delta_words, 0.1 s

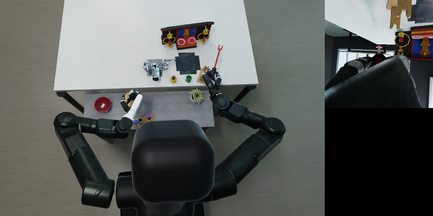R 269 1038 527, 32 44 84, -95 7 32, 20, tips -32 64 206, -23 102 200, -28 70 135, -50 80 129, -71 91 124. L -174 1047 404, -36 49 80, 93 11 35, 33, tips 12 57 214, 6 110 210, 19 64 148, 41 72 143, 64 83 142. Camera 1188, 0 95 30, 100 0 0

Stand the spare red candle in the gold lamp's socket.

R left 8 down 17 away 26 cw 2 close 20t500499500i500500500 L open 5i500500500
